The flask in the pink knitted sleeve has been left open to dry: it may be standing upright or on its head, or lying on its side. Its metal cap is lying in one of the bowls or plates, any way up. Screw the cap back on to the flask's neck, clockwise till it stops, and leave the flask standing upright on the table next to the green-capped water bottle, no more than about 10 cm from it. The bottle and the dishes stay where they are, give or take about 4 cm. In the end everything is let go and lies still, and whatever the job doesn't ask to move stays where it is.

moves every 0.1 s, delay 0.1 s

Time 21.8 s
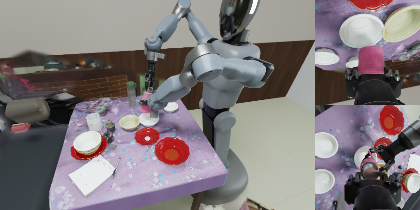C534 R485635493486596474456470415053e544515572 L481656486472554580404480479076e541549382

R472501516510500495490 L473508520509498495490e490542502
R474500514510500496490 L475507518508497496490e493542500
R474500514510499496490 L475507517509497496490
R472500516510499496490 L474507521510498495490
R475501514509500497490 L476508517508498496490
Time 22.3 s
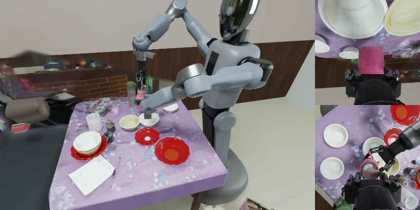C534 R473636502495600492456491411053e535515560 L471658500475541588403493476076e536567385

R481500510507500497490 L480507511506497497490
R484499508506500498490e487508488 L483506508505497497490e499527506
R490499504503500499490e493506495 L488506502502498498523e501518501
R495499500 L493506496499498499523
R498498499 L496503495499499500519
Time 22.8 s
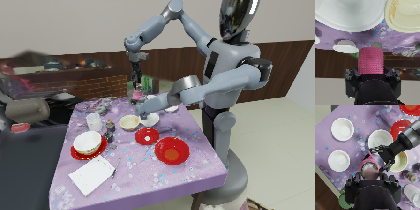C534 R466636507500600501456501410053e529517553 L465660506475534591404500474085e534579390

R498499500 L501500499500501500506
R498499500
R498499499
hold
L502498494500500500505
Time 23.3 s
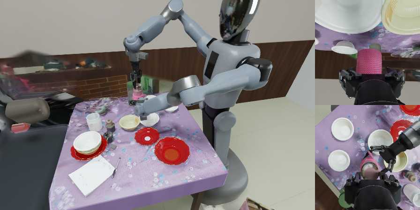C534 R466636507500600502456501410053e529517553 L464660505475534591404500473097e535579389

L504495487500500500505
R499501501 L506491477
R498502503500502500490 L510488471
R497502503 L508490476
R492508510500507500490 L509490478
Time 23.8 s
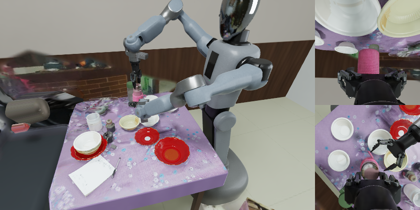C534 R465636507500600502455501411053e528518553 L466657495474534590404500472102e538575382

R487514517500512500490 L512488474
R490511515500509500490 L506492480
R489511514500509500490 L506493485
R487513513500511500490 L509492485e511497485
R489514515500510500490 L504493482e511498485
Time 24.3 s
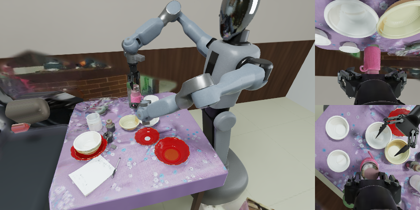C534 R461641513500600502441501419053e526521553 L469652484475534591404500473102e543571374

R494512510500508500490e495510506 L504494488
R496511506500507500490 L506495490
R498511503500506500490 L504495489
R498509502500505500490 L504496492
R498507502500504500490 L503497494
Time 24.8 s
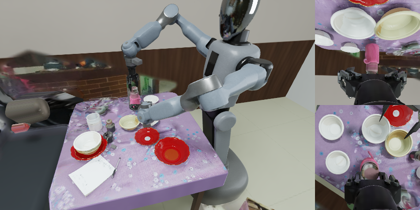C534 R458647516500600502431502427053e524525554 L471650477474534590404500473102e547569368

R498505502 L503498496
R499505502500502500490 L502498496
R499506502500503500490 L503498496
R499506502 L502498495
R499506502500503500490 L502498495
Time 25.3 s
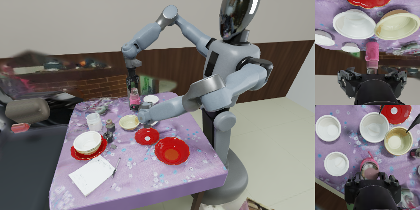C534 R458650516501600502428502430053e523526554 L472649475475534590404500473102e548568366

R499504501 L502498497
R500502501 L502499499
hold
hold
hold
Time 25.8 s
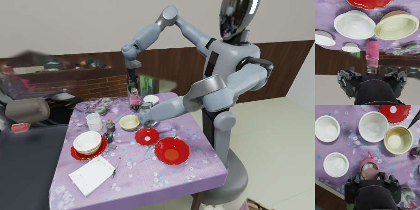C534 R458651517501600502427502432053e522527554 L472648474475534591404500473102e549568366

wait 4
R500502502500500501490
R500504504501500502490
R500505506
R500503504
R499504502
R500507501
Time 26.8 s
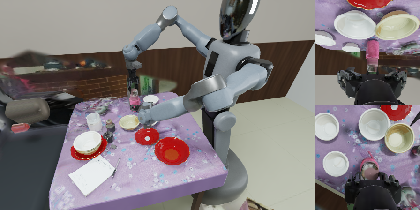C534 R458653518499600502426501432053e522527554 L472648474475534591404500473102e549568366

R500507502
R500506502
R499507501
R500506501
R500506502
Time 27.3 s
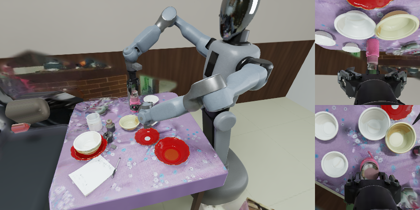C534 R458656518499600502426501432053e521528554 L472648474475534591404500473102e549568366

R499507501
R500500500
R500500500
hold
hold
R500501500500500500519
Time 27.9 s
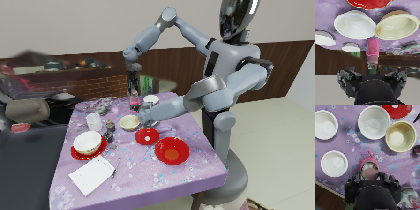C534 R457656518499600503426501432053e521529554 L472648474475534591404500473102e549568366

R500501500500500500520
R500500500500500500517
R501501500500500500506
hold
hold
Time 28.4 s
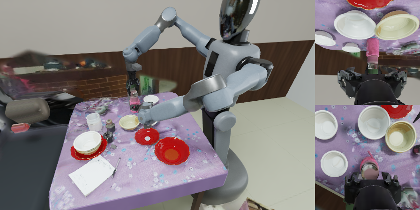C534 R457656518499600502426501432071e521528554 L472648474475534591404500473102e549568366

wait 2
R500494500
R500488500
R499474500
R500465499
R499460498
R500461498
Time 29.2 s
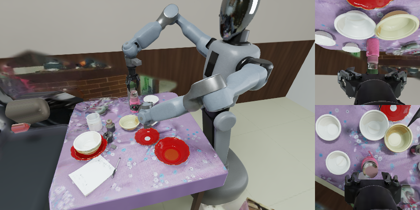C534 R458646519499600503426501433071e524525555 L472648474475534591404500473102e549568366

R499471499
R498480499e506497507
R499490500e502501506
R498495500
R499498500
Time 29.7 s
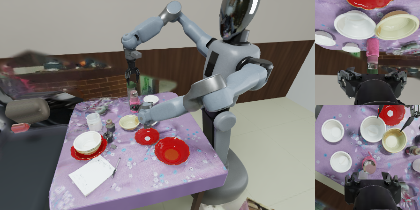C534 R458636518499600503426501432071e528521557 L472648474475534591404500473102e549568366

R499498500
hold
hold
hold
hold
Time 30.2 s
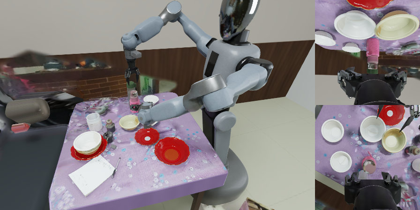C534 R458635518499600503426501432071e528521557 L472648474475534591404500473102e549568366

hold
hold
hold
hold
hold
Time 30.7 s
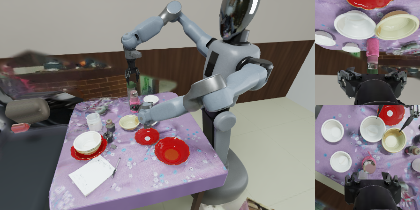C534 R458635518499600502426501432071e528521557 L472648474475534591404500473102e549568366

hold
hold
hold
hold
hold
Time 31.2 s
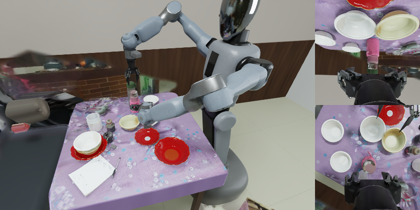C534 R458635518499600502426501432071e528521557 L472648474475534591404500473102e549568366

done
